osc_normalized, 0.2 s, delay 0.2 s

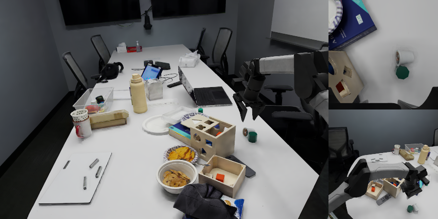R 449 -284 147, 30 -14 -94, -54 -84 -5, 52. Camera 82 549 618, 67 -61 -42, -70 -71 -8

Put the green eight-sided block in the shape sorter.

[0.018, -0.038, -0.096, -0.008, -0.003, -0.021, -0.42]
